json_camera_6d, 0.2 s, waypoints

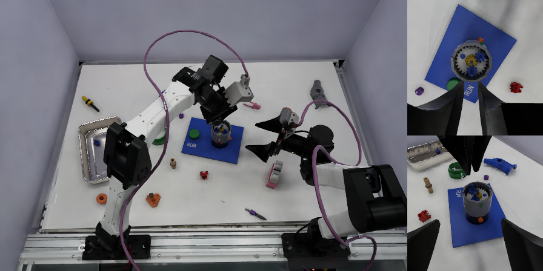R 163 0 935, -91 -37 21, 42 -79 45, 85. L 48 -52 960, 49 30 82, 29 83 -48, 20. Camera 969, 1 -50 -87
{"right": {"position": [0.163, 0.000, 0.935], "rotation": [-0.002, -0.495, -0.869, 0.421, -0.788, 0.448], "gripper": 0.085}, "left": {"position": [0.048, -0.052, 0.960], "rotation": [0.818, -0.477, -0.321, 0.294, 0.827, -0.480], "gripper": 0.020}}

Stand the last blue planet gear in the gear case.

{"right": {"position": [0.163, 0.000, 0.935], "rotation": [-0.002, -0.494, -0.869, 0.421, -0.789, 0.447], "gripper": 0.086}, "left": {"position": [0.049, -0.052, 0.957], "rotation": [0.820, -0.470, -0.327, 0.287, 0.832, -0.475], "gripper": 0.020}}
